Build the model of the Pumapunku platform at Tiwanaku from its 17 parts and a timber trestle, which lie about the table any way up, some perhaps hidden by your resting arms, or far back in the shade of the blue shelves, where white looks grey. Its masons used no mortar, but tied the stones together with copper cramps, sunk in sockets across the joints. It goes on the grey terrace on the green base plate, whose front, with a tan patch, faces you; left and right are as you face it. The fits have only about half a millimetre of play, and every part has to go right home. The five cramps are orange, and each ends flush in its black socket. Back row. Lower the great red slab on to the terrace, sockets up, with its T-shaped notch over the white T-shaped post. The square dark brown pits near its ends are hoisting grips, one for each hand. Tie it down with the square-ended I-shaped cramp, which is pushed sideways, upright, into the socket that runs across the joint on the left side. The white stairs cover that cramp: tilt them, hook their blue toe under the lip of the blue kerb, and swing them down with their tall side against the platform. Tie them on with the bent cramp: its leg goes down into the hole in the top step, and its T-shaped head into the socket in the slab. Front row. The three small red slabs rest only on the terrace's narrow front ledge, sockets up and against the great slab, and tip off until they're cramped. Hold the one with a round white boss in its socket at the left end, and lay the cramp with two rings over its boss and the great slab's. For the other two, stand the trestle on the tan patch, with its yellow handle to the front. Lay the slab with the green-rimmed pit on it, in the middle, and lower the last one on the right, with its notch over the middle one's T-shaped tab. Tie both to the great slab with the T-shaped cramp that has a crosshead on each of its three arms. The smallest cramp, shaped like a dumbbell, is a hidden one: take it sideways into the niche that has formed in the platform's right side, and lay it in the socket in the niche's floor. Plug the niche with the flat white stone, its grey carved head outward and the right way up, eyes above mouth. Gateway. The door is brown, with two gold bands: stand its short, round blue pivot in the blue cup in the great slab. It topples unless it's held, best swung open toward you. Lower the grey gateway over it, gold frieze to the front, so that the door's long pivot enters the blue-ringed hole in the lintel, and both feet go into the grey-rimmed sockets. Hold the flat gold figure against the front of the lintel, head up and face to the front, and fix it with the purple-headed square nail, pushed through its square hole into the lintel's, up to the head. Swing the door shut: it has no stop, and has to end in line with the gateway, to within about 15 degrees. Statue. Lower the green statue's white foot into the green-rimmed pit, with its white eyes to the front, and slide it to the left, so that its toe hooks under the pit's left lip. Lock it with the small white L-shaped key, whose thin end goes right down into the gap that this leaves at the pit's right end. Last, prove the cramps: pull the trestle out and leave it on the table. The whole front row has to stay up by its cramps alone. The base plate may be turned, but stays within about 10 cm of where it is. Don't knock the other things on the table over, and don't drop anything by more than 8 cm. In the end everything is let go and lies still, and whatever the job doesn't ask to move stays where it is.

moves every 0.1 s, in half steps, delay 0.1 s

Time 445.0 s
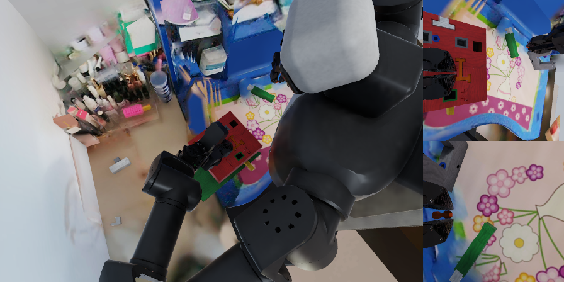C570 R566740399504600502400504495013e623616417 L515717325556570545563500423000e470637217

R543500385462530488490
R545498381464526487490
R546496378464524487490
R544496379467522488490
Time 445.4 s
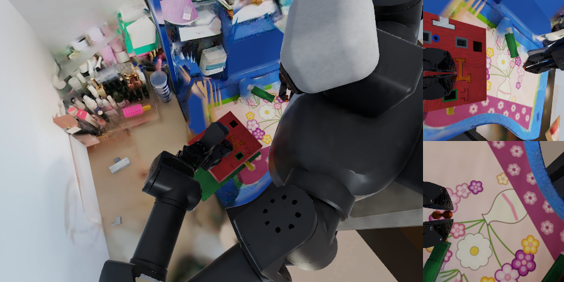C570 R574739376509596474402514515013e624615416 L515717325556570545563500423000e470637217

R543494380470520488490
R543490377470520488490
R543490377470522486490
R544488375472522485490
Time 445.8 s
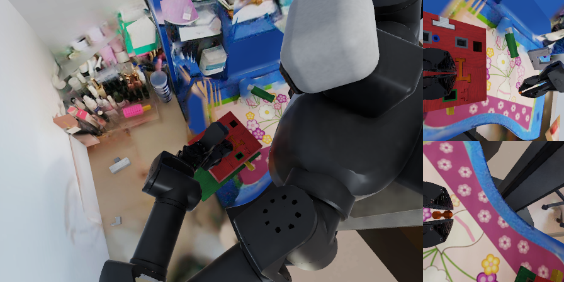C570 R581738351510587452407526527013e622618416 L515717325556570545563500423000e470637217

R544490375475522481490
R547490376476522479490
R539500382482520473490e465566497
R536510390487516466490e453586490
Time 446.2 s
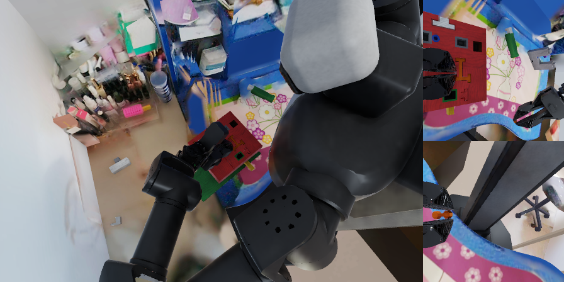C570 R589736327512576436418544537013e615626417 L515717325556570545563500423000e470637217

R488516396498502465490
R452522410506488463490
R401496445511474481490
R385478482515466495490
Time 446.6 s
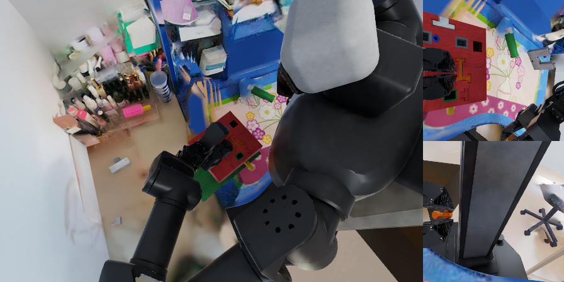C570 R588739309534571438433564537013e593647413 L515717325556570545563500423000e470637217

R385478529525460510490
R398486565532456520490
R418504586533460526490
R432518597533466530490
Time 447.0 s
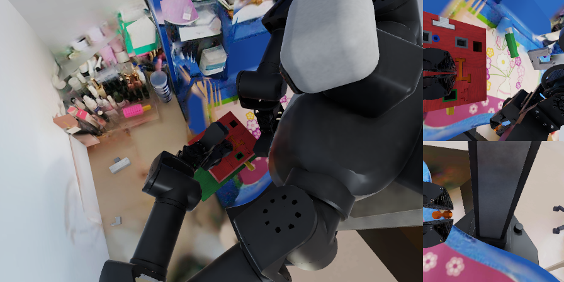C570 R568736318543583465420553528013e563652404 L515717325556570545563500423000e470637217

R449526604533470530490
R448530600530472532490e447444506
R446530601528474533490e451440509
R442528607531474534490
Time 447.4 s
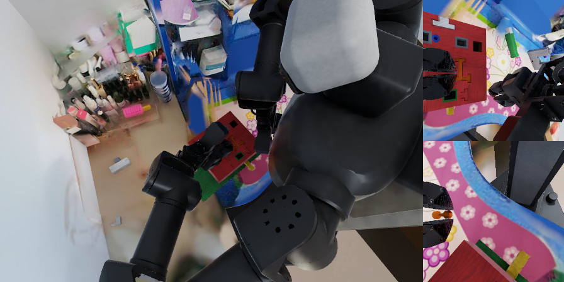C570 R555742339526596494406527519013e553644405 L515717325556570545563500423000e470637217

R449520586524478530490
R460514563516480523490e476468501
R467508546512486519490e472466498
R471506539512488514490
